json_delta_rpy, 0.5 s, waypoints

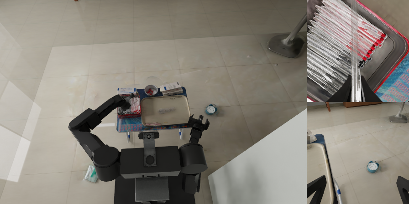R 388 -371 86, 88 -38 -30, -40 -92 0, 99. L 505 174 88, 19 -23 -95, -78 -63 -1, 12. Camera -197 -27 1294, 52 0 -85, -4 -100 -2

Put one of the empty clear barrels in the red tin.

{"right": {"position": {"x": 0.0, "y": 0.2, "z": -0.1}}, "left": {"position": {"x": -2.4, "y": 5.2, "z": -28.9}, "rotation": {"roll": -0.1, "pitch": 0.7, "yaw": 1.1}, "grip": 0.06}}
